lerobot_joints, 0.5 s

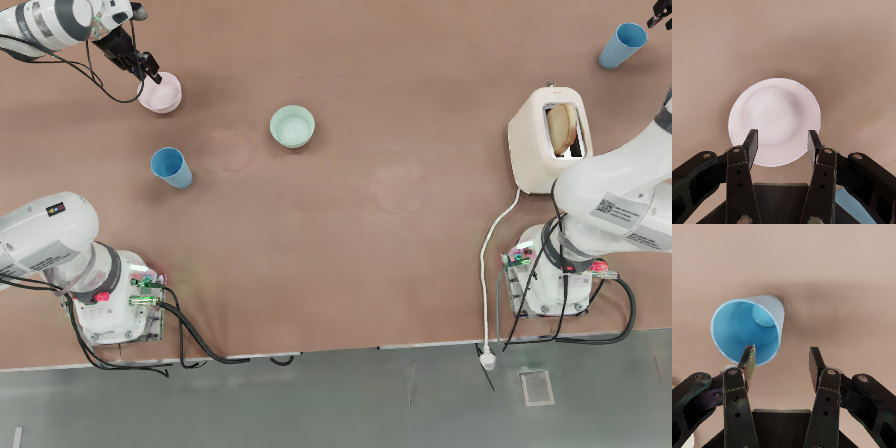R joints -27 32 -11 -93 16 119 -44, 554 -891 145, 0 16 -99, 1 -99 -16, 49. L joints 25 19 -30 -128 -7 141 26, 519 454 95, -9 -24 -97, -38 -89 25, 50. Camera -220 -9 1079, 29 -1 -96, -6 -100 -1
{"right_j1.pos": -27.2, "right_j2.pos": 31.9, "right_j3.pos": -11.0, "right_j4.pos": -93.1, "right_j5.pos": 15.7, "right_j6.pos": 118.8, "right_j7.pos": -43.8, "right_grip.pos": 58, "left_j1.pos": 25.2, "left_j2.pos": 19.0, "left_j3.pos": -29.8, "left_j4.pos": -127.6, "left_j5.pos": -6.9, "left_j6.pos": 140.6, "left_j7.pos": 26.0, "left_grip.pos": 58}

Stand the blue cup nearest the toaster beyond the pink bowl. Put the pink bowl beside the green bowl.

{"right_j1.pos": -27.2, "right_j2.pos": 31.9, "right_j3.pos": -11.0, "right_j4.pos": -93.1, "right_j5.pos": 15.7, "right_j6.pos": 118.8, "right_j7.pos": -43.8, "right_grip.pos": 58, "left_j1.pos": 27.7, "left_j2.pos": 23.7, "left_j3.pos": -28.3, "left_j4.pos": -120.2, "left_j5.pos": -4.7, "left_j6.pos": 134.3, "left_j7.pos": 33.4, "left_grip.pos": 59}
